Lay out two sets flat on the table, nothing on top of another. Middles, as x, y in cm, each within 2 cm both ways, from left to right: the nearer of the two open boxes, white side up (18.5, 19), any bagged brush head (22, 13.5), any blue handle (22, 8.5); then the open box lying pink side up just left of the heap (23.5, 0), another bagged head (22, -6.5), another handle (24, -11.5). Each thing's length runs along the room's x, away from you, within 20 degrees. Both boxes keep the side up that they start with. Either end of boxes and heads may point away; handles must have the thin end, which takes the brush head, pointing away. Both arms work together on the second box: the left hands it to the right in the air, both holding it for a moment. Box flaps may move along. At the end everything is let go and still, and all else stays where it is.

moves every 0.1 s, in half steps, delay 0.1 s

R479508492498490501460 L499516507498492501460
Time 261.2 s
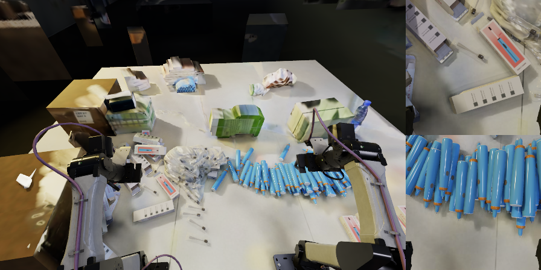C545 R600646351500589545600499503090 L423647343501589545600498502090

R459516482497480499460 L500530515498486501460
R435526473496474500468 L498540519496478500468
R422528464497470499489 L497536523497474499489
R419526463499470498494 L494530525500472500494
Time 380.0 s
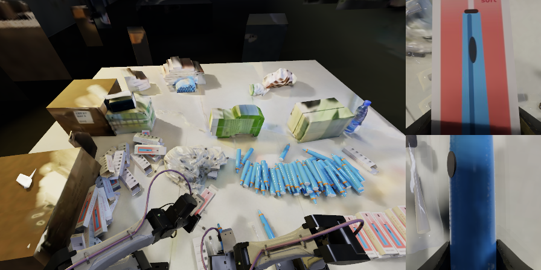C545 R518713287489595528597505524028 L485691322534583545576504436049

R525534506504500489500 L529516487496522495500
R523528507504500489518 L524514491497518495500
R523524507504500489518 L521512493497514495500
R525524506504500489512 L519514493498510496500
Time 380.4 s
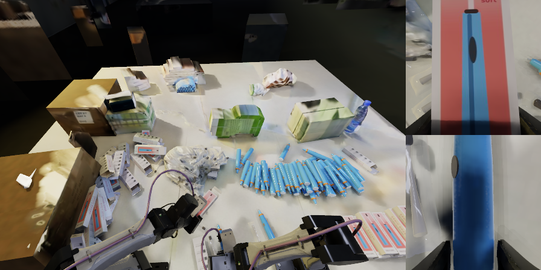C545 R518714287488595528597505524039 L487692321536583543573504431049

R527524505505500487500 L517514494498510496500
R528524507505500487500 L515514495498510496500
R528524507505500487500 L514514496496508495500
R528524507503500488500 L514514496497508497500
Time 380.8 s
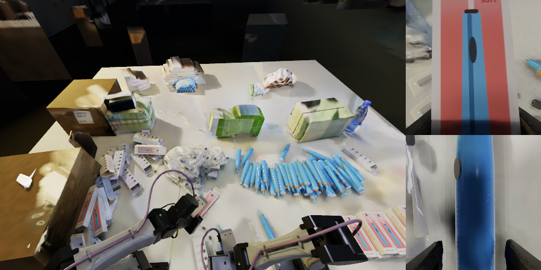C545 R518714287488595529597505524045 L488692321537583542572504431049

R527524505503500488500 L514514496497508497500
R527524505503500488500 L514514496497508497500
R527524505503500488500 L514514496498508496500
R527524505503500488500 L514512496498508496500
R527524505503500488500 L514512496498508496500
R525522506504500489500 L514514496496508495500
R518514505503500492500 L514514496496508495500
R508504503 L514514496497508495500
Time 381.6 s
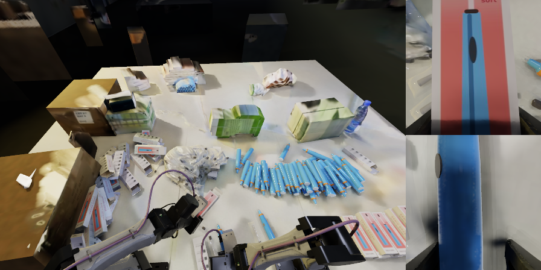C545 R521717288492595530597501524045 L488692321537583542572504431049

R503502503 L514512496498508496500
L514514496498508496500
L514514496497508497500
L514514496497508497500
L514514496497508497500
L514512496498508496500
L514512496497508495500
L514512496497508495500
L514512496497508495500
L512512497498508496500
L514512496498508496500
L511512495497506497500
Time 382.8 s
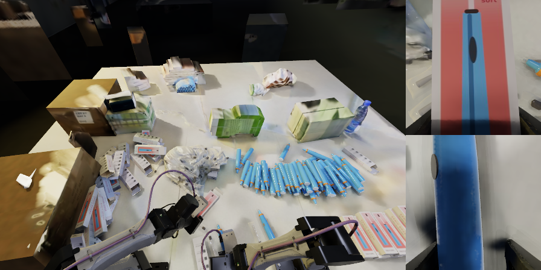C545 R521717288493595530597500524045 L488692321537583542571503430049

L509510496497506497500
L509512496497506497500
L509512496497506497500
L509510496497506499500
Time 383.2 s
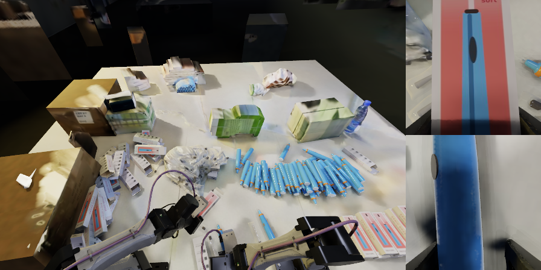C545 R521717288493595530597500524045 L488692321538582542571503430049

L507512497
L507512497
R502476499 L507510497
R500452500 L507510497
R497420499498506501500 L507510497
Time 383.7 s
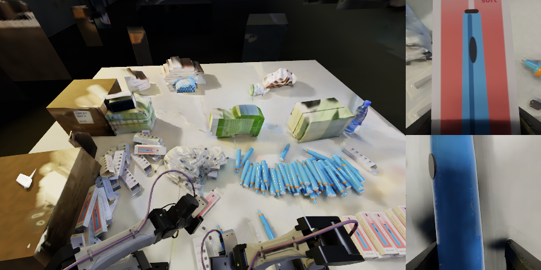C545 R522717288495595530597498524045 L488692321538583542571503429049

R488390499496512506500 L507510497
R492382510492526506540 L507510497
R504386522486538502540 L507510497
R517408547481546498522 L505510497
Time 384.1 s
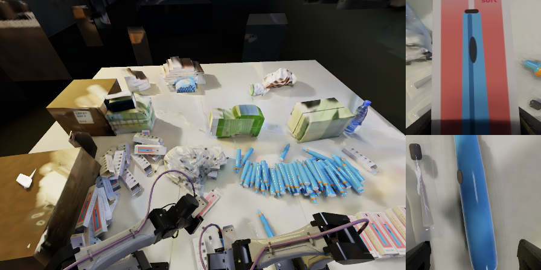C545 R519703289494595530598500518073 L488692321538583542571503429049

R525426563479550497500 L507510497
R526442570477546497500 L507510497
R518452569476544500500 L507510497
R509464544479530503500 L505510497
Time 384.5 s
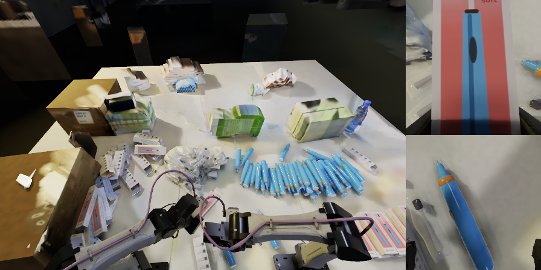C545 R522692302503597524600499492084 L488692321538583542571503429049

R505470544480530505500 L505510497
R505472548480532505500 L505510497
R499474540483526506500 L507508497
R497470552484530508500 L507508497
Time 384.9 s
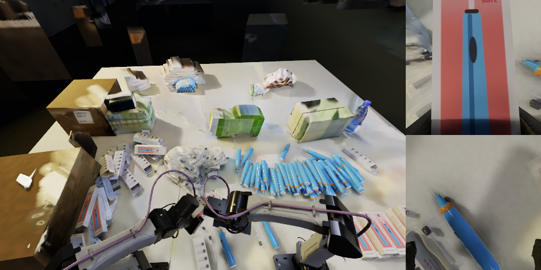C545 R524688312506598517596499474084 L489692321538583541570503429049

R498470554482532508500 L505508497
R496474544484528508500 L505508497
R493472552483532510500 L505508497
R491470553483532510500 L505508497
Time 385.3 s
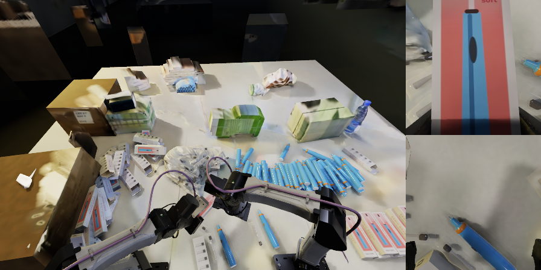C545 R524684323506599511591499458084 L489692321538583541570503429049

R486472542485528511500 L505508497
R466476542485532511500 L505508497
R449480532484536512500 L505508497
R447484524485530511500 L505508497
